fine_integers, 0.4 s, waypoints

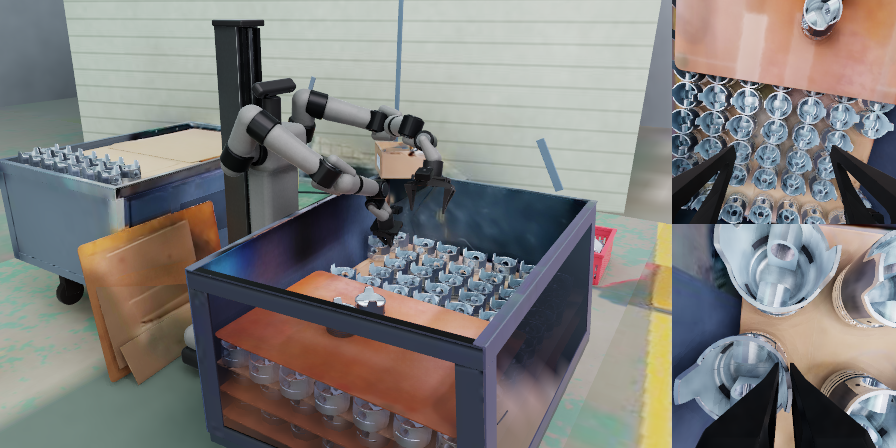R 271 286 69, -4 37 -93, 99 10 0, 10. L 541 1 334, 7 -31 -95, -98 -18 -1, 89. Camera 1200 -1469 866, -52 78 -34, 83 55 0
27145,28555,6861,-19004,-21034,-3675,1008,54060,135,33374,22384,-18710,3843,8860

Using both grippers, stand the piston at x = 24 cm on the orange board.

28174,20216,18531,-18942,-21002,-3743,0,53771,53,33351,22277,-18721,3818,9000
